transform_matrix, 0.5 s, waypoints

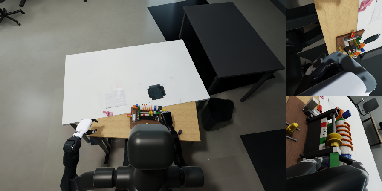R 473 -83 102, 56 71 -42, 64 -5 77, 19, tips -22 108 163, -23 148 180, -27 98 112, -47 103 114, -64 103 107. L 333 338 192, 15 -71 -69, 96 -7 29, 43, tips 48 104 159, 50 170 163, 42 111 103, 62 113 95, 77 117 89. Camera -90 27 1272, 52 -1 -85, -1 -100 0
right matrix: -0.527 0.637 0.563 0.473 0.702 -0.047 0.710 -0.083 0.479 0.769 -0.423 0.102; gripper: 0.019; thumb: -0.022 0.108 0.163; index: -0.023 0.148 0.180; middle: -0.027 0.098 0.112; ring: -0.047 0.103 0.114; little: -0.064 0.103 0.107
left matrix: 0.252 0.955 0.155 0.333 0.702 -0.070 -0.709 0.338 -0.667 0.287 -0.688 0.192; gripper: 0.043; thumb: 0.048 0.104 0.159; index: 0.050 0.170 0.163; middle: 0.042 0.111 0.103; ring: 0.062 0.113 0.095; little: 0.077 0.117 0.089

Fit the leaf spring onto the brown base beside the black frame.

right matrix: -0.424 0.776 0.466 0.408 0.703 -0.042 0.710 -0.193 0.571 0.629 -0.528 0.136; gripper: 0.044; thumb: -0.022 0.103 0.165; index: -0.024 0.159 0.181
left matrix: 0.130 0.981 0.146 0.399 0.976 -0.100 -0.192 0.333 -0.174 0.167 -0.970 0.117; gripper: 0.049; index: 0.050 0.169 0.163
